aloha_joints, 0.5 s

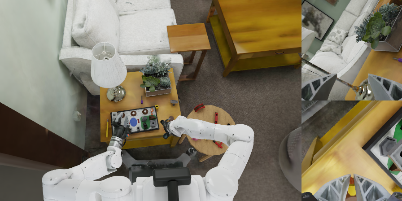R joints -25 -50 -11 -102 -26 18 51, 397 -74 86, 25 16 -96, 61 74 28, 12. L joints 58 -16 3 -114 -12 8 52, 450 203 229, 95 -25 -17, -28 -51 -81, 42. Camera 17 59 1433, 40 -2 -92, -7 -100 -1
[1.006, -0.285, 0.059, -1.992, -0.206, 0.140, 0.912, 0.39, -0.434, -0.867, -0.186, -1.789, -0.451, 0.319, 0.896, 0.11]

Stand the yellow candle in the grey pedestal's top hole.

[1.006, -0.285, 0.059, -1.992, -0.206, 0.140, 0.912, 0.38, -0.592, -0.829, 0.046, -1.631, -0.051, 0.240, 0.705, 0.00]
